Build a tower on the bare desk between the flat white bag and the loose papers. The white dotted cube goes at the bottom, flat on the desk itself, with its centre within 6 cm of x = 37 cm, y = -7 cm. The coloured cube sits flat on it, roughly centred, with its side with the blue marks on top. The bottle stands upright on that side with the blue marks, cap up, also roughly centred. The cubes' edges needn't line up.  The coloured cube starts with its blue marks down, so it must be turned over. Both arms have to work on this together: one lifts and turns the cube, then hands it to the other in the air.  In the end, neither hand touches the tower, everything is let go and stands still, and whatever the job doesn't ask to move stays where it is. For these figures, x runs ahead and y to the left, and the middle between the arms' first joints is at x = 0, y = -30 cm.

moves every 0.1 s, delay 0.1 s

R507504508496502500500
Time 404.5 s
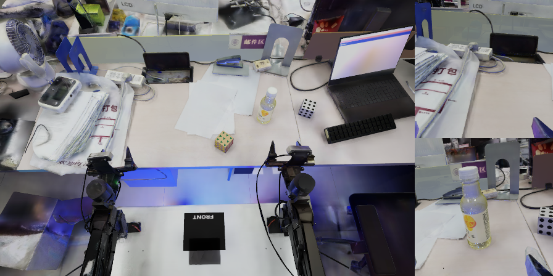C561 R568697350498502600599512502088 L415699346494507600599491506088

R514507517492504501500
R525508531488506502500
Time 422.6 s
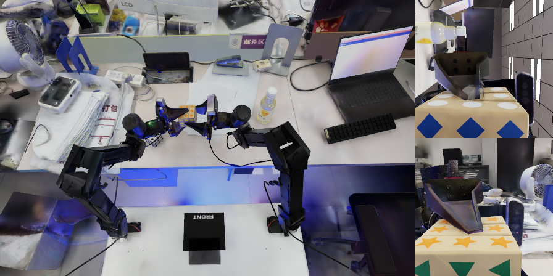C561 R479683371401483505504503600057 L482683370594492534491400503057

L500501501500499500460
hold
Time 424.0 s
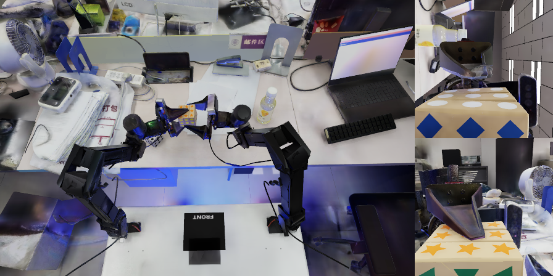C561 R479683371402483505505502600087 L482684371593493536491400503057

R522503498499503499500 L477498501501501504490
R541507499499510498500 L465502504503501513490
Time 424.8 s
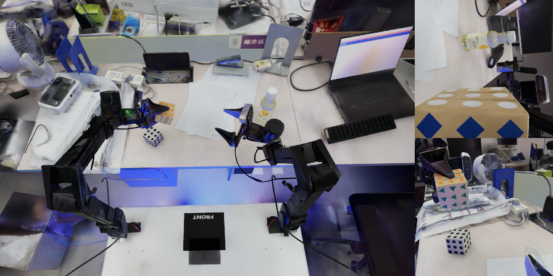C561 R512690371409492542541507591087 L460686375588535532539408494057

R557522504496526495500 L476521498503505534490
R557523504496527494500 L477519500503505533490
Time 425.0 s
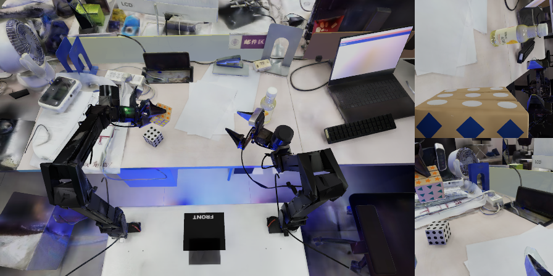C561 R523693371418495556556508582087 L456690376579553531558419490057

R557523504495527494500 L478519500503505533490
R556523505495527494500 L478521501503505533490
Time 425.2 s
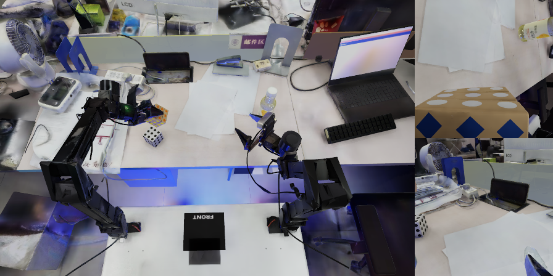C561 R534697372428500570570508571087 L451692376567568531573433486057

R556523505495527494500 L477521501503504533490
R554523507495527494500 L477524502503504533490
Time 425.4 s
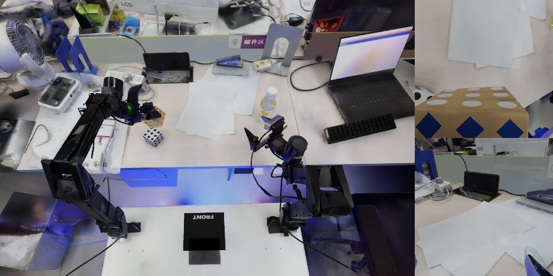C561 R545701373442504581581507558087 L448696377553579531585451482057

R553522509495528494500 L478526502504504533490
R542519513496525495500 L483531502503503528490
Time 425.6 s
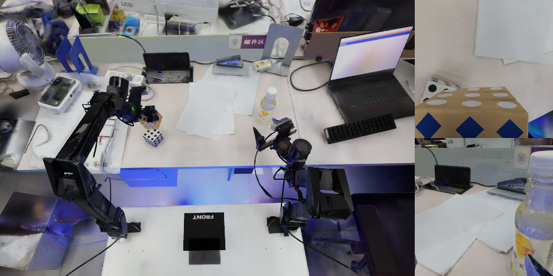C561 R554704375457508590590506543087 L444700377536588532593470479057

R533517516496522495500 L486534501503502524490
R518509517498516496500 L492530501502501517490
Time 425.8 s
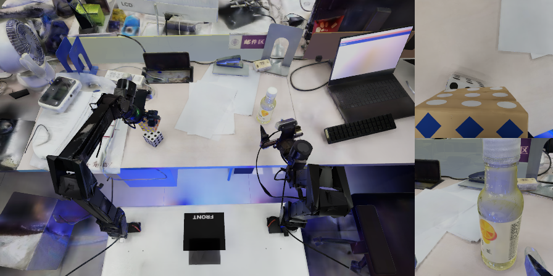C561 R562708377472513595596504527087 L442706377521592533596487476057

R507502516500511497500 L495522501502501511490
R502500510500506498500 L498511502501500505490
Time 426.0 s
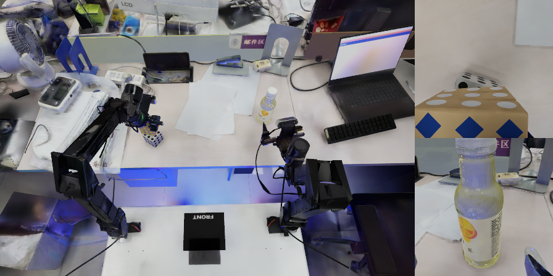C561 R565710381482515597598502518087 L441711377512594533597496474057

R502500504 L498505501
R502501501 L499502500
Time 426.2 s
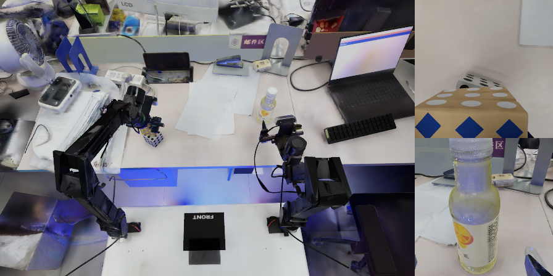C561 R565710382485515598599501515087 L440713377510594534597499474057

L499502499
L499502499
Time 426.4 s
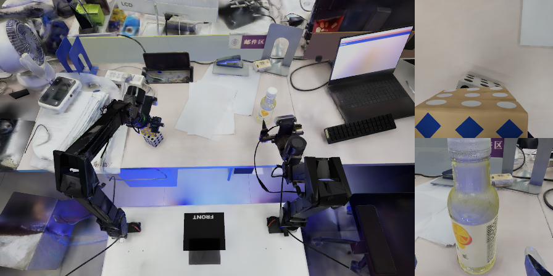C561 R565710382485515598599501515087 L440713378510593534597499474057

L499502499
L499502499
hold
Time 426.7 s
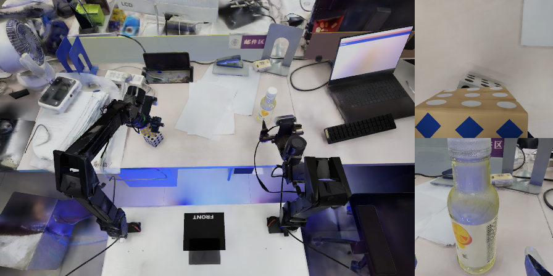C561 R565710382485515598599501515087 L440713378510594534597499474057

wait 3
R498502510 L500505499
R496504521 L500509498499500499490
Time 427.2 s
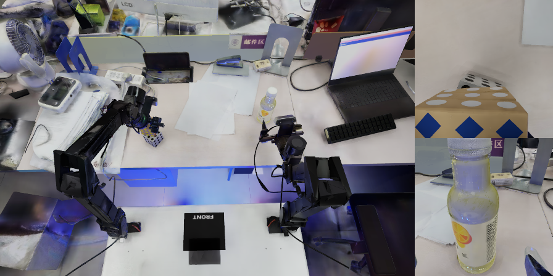C561 R565710383485516598599501515087 L440713377510594534597499474057

R494505534 L500510498
R494505542 L500509500
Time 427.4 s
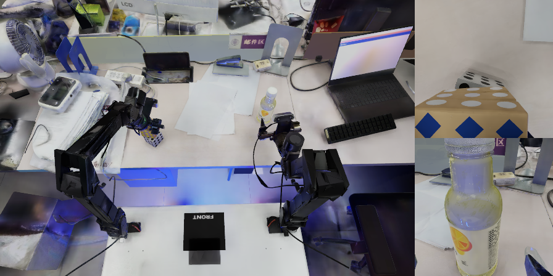C561 R564712388485516598599501515087 L440715377509594533597499474057

R495504539 L501507501500500498490
R496504532 L501506502
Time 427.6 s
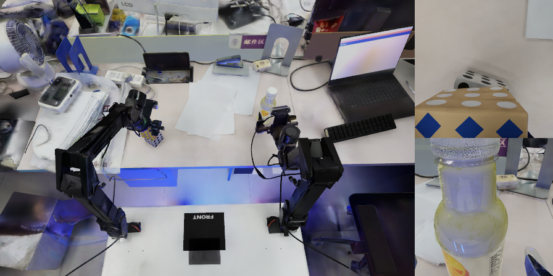C561 R562713396485516598599500515087 L440717376509594532597499474057

R497503522 L501504501
R497503515 L501504501
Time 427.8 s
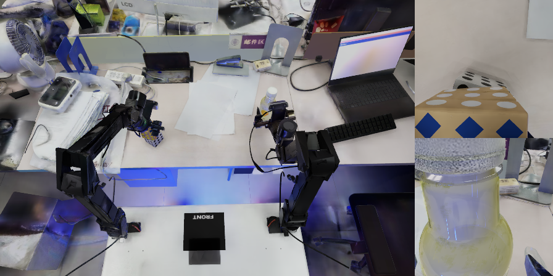C561 R562713402485515598599500515087 L440718377510594532597499474057

R499502507500499501460 L501503500500500499532
R499502502499499501460 L501503499499500499532
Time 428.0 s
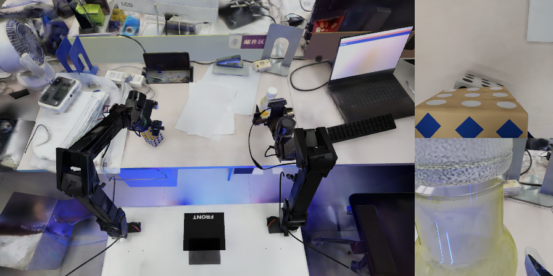C561 R561714404485515598599500515080 L440718377510594533597499474059

R499501499500500501460 L501502498499500499527
R499500499500500501460 L501501498499500499508
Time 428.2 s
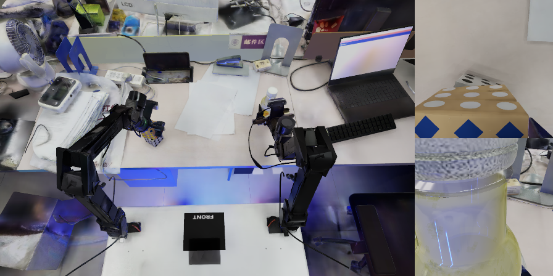C561 R561714405485515598599500515061 L440719377510594533597499474084

R500499500500500501460
R500499500500500501460
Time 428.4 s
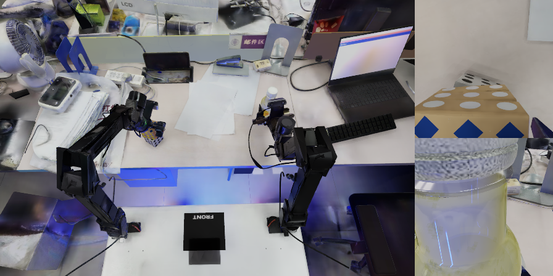C561 R561714405485515598599500515060 L440719377510594533597499474087

hold
hold
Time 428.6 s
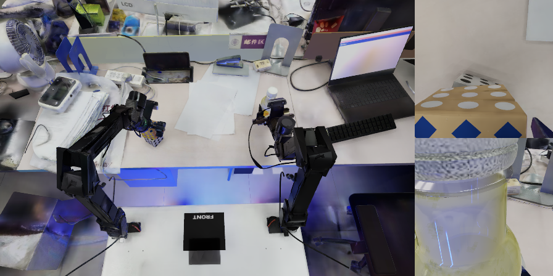C561 R561714405485515598599500515060 L440719377511594533597498474087

hold
hold
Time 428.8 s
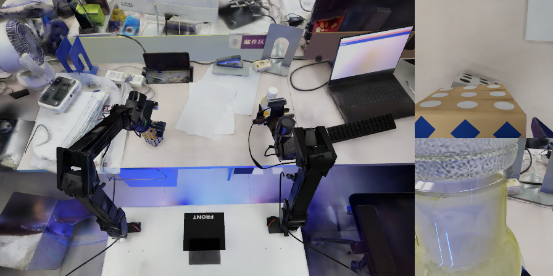C561 R561714405485515598599501515060 L440719377511594533597498474087

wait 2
R500490498 L498489497
R500480497 L497478493
R495462495500497500490 L490462484508503497500
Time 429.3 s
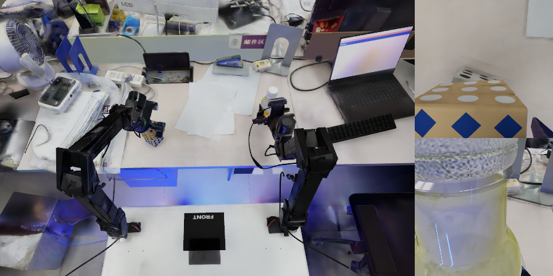C561 R561712404485515598599501515060 L440718376511594532597498475087

R490453493500496499490 L485453476515505494500
R474451491500493499490 L479458472521507492500
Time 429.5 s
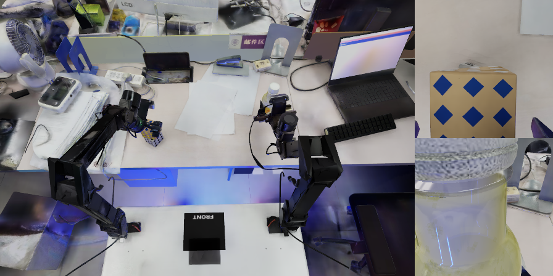C561 R561704403484515598599501516060 L437710372513592537596496474087

R460458489498491499490 L478466473525510490500
R449469488497489499490 L477473475528511489500
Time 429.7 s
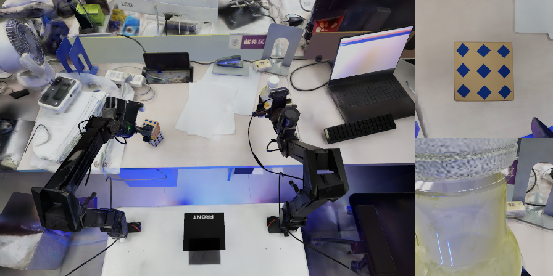C561 R555694401479513597598501521060 L433703365520585548595494471087

R446474488498489499490 L479474477530512489500
R442480489499489499490 L481476477530512490500
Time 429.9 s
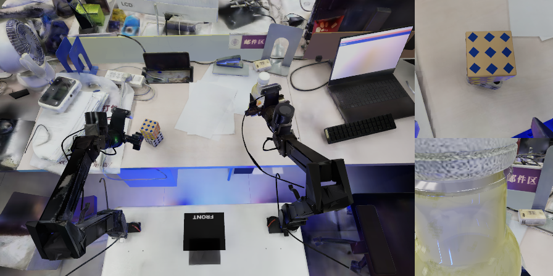C561 R545687399471514595596501529060 L427699359528574561594493465087

R441481490499490499490 L481477477531513490500
R440484490500490500490 L484479480528512491500
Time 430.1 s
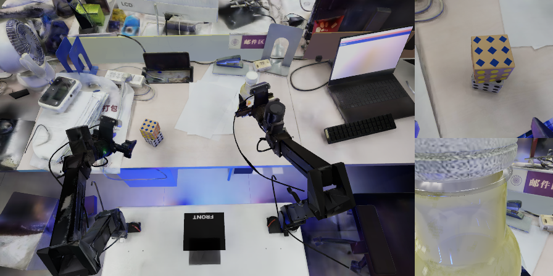C561 R533684396464515592593501537060 L423695354536560571591493460087

R440486490500490500490 L488481482525512492500
R439488491500490500490 L493485487519510495500
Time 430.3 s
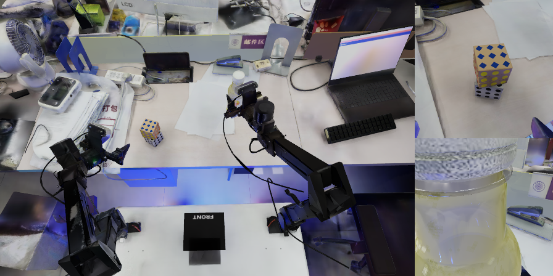C561 R521681394457515589590501544060 L419693350543546578589494455087

R438490492500490500490 L496489490514508497500
R437492492500490500490 L500493495508505499500
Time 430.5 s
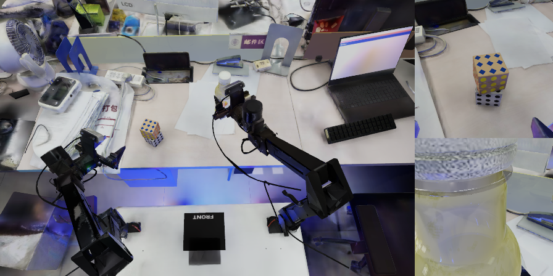C561 R509678392450515585587501550060 L417690348547536580587496451087

R437493492500490500490 L502496498504503500500
R438493491500490500490 L503497500502502500500
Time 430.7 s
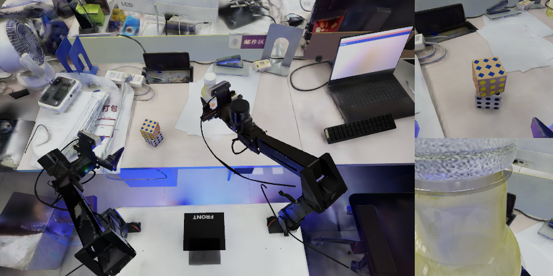C561 R497677389444515582583501556060 L416690347549533581586497449087

R438493491500490500490 L502498500
R437494491500489500490 L502498500
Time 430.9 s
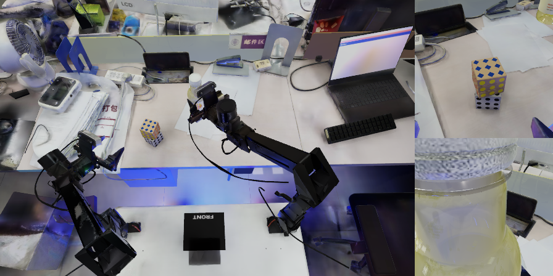C561 R485676387439516577578501562060 L417690347549533581586497449087

R436495491501489500490 L502498500
R436496491501489499490
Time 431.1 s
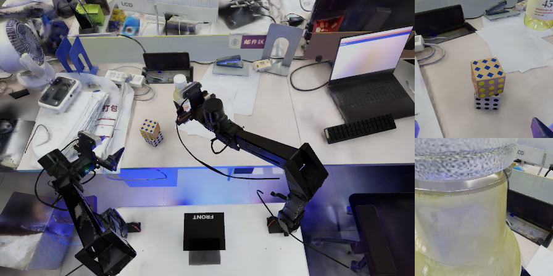C561 R472675385433516573574501568060 L417689347550532581586497448087

R436497490500489499490
R438500490500489499490
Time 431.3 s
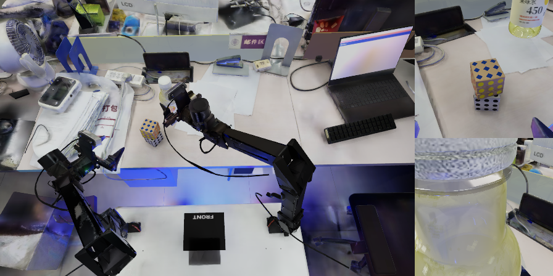C561 R460675383428516568569501573060 L417689347550532580585497448087

R440503490500489500490
R452511492501491500490
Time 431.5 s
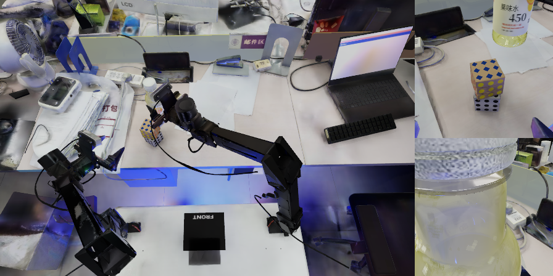C561 R448675381424516563564501577060 L417689347550531580585498448087

R463516493501493500490
R480515497501496500490
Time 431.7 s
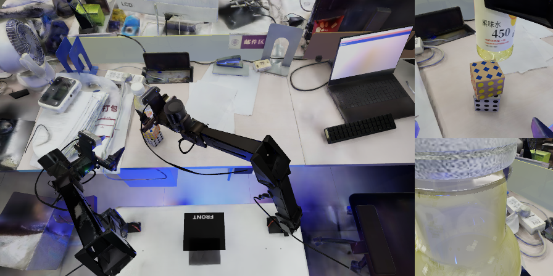C561 R440678379421517558559501580060 L417689347550531580585498448087

R492511500
R498502501
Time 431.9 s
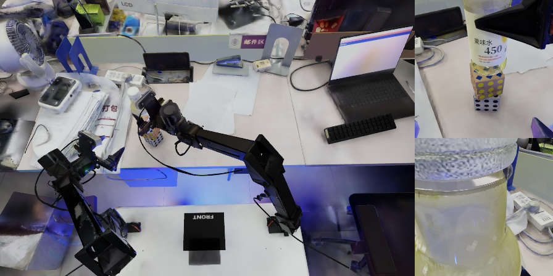C561 R437682379420518557558502582060 L417689347550531580585498447087

hold
R499498500
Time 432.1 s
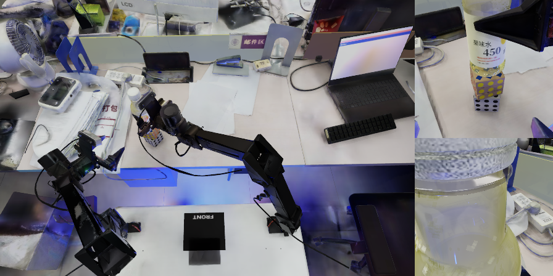C561 R437683379419517557558502582060 L417689347550531580585498447087

R499498500
R499498500
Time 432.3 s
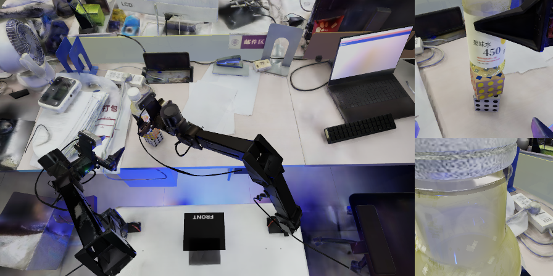C561 R437683379419517557558502582060 L417689347550531580585498447087

hold
hold
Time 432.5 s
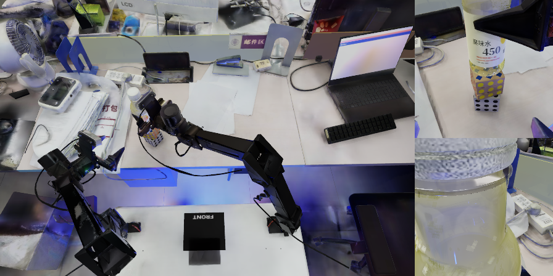C561 R436682379419516556557501582060 L417689347550531580585498447087

hold
hold
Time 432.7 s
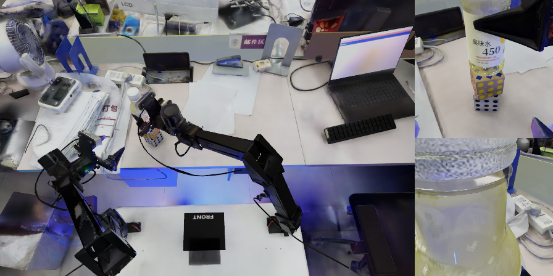C561 R436682379419516556557501582060 L417689347550531580585498447087

R501503502
R503506504
R503508504
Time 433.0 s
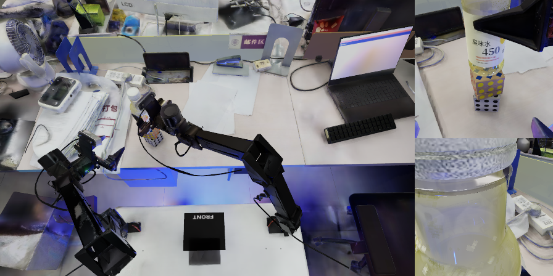C561 R436683379419516556557501582060 L417689347550531580585498447087

R503508503
R501506501
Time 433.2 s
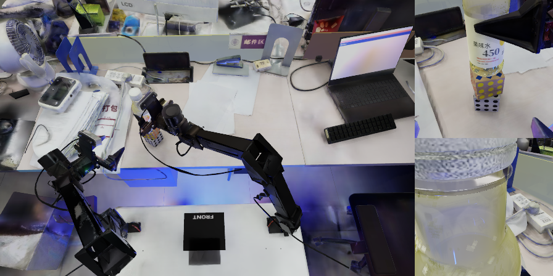C561 R437684380419516557557501582060 L417689347550531580585498447087

R500504499
R500502499
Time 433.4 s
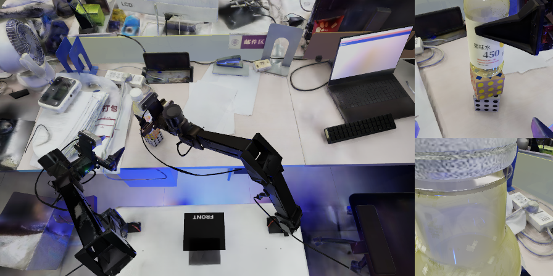C561 R438685380419516557557501582060 L417689347550531580585498447087

hold
hold
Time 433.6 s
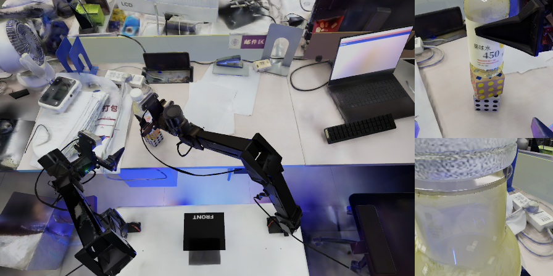C561 R438686380419516557557501582060 L417689347550531580585498447087

hold
R500501499500500500528
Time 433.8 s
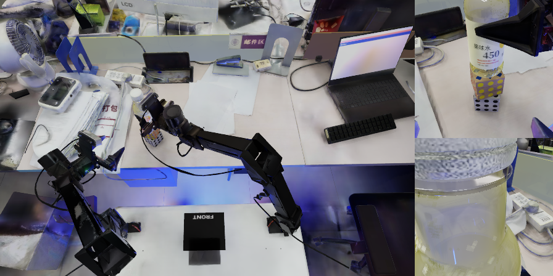C561 R438686380419516557557501582060 L417689347550531580585498447087

R500501500500500500528
R500501500500500500523
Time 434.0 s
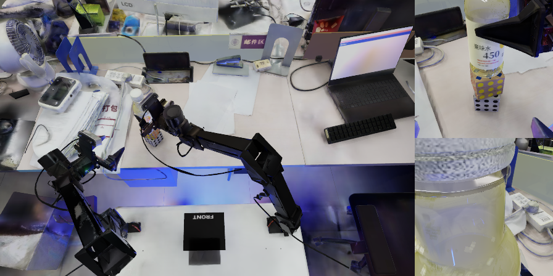C561 R438686380419516557557501582072 L417689347550531580585498447087

R500500500500500500505
hold
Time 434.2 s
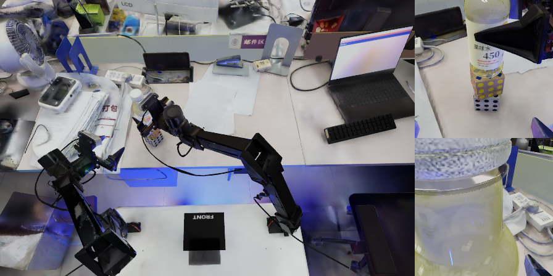C561 R438686380419516557557501582086 L417689347550531580585498447087

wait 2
R507498494
R515496488
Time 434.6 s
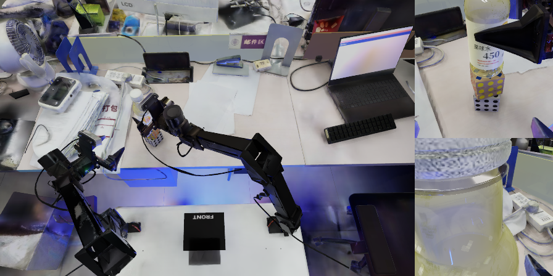C561 R438686380419516557557501582086 L417689347550531580585498447087

R529488478
R539479471
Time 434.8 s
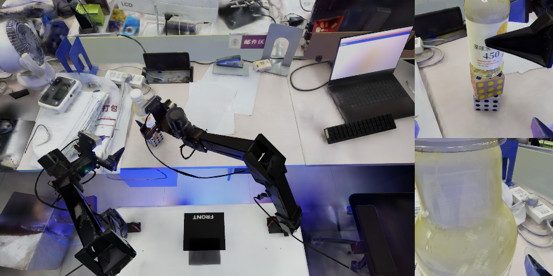C561 R442687377419518556557501582086 L417689347550531580585498447087

R539479472
R534482475
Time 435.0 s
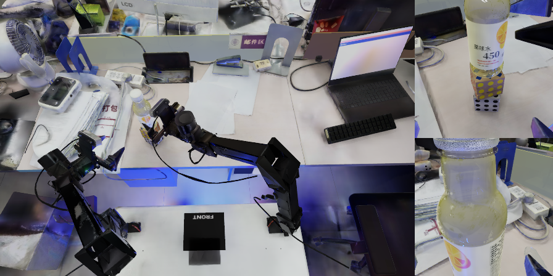C561 R450683372419517556557501582086 L417689347550531580585498447087

R524490483
R517493489
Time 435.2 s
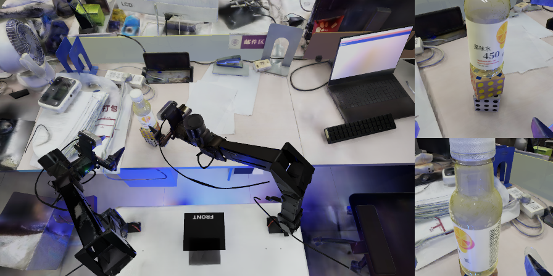C561 R456680367419516556557501582086 L417689347550531580585498447087

R509497495
R504499498
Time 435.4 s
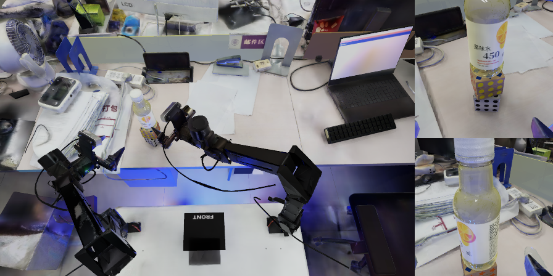C561 R458679366419515556557501582086 L417689347550531580585498447087

hold
hold
